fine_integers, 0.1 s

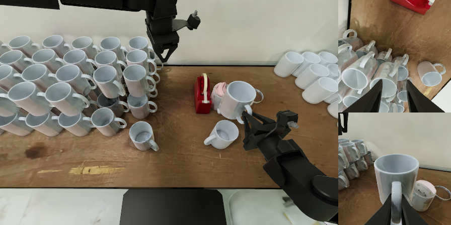R 431 -203 211, 95 23 -19, 23 -97 -1, 13. L 609 46 276, 8 1 -100, -94 -32 -8, 36. Base. Camera 217 26 593, 50 0 -87, 0 -100 0
43118,-20348,21104,-22978,-2619,-18895,1270,60875,4606,27607,-25083,17997,-887,3581,0,0,0

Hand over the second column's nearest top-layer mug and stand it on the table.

42065,-23051,20982,-23264,-2214,-18998,0,61628,7248,27520,-26192,16206,-951,3624,-1,0,0
